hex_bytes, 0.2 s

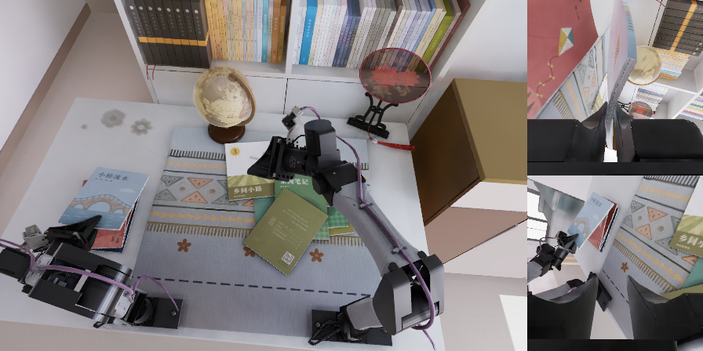R -4 698 420, -81 41 41, 56 75 35, 35. L -439 836 338, 13 29 95, -3 -95 30, 7. Camera 966, 2 87 50, 100 -2 0

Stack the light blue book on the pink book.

7E980D7D07A37C77B1A7A87E78B7B58108537F2FFF
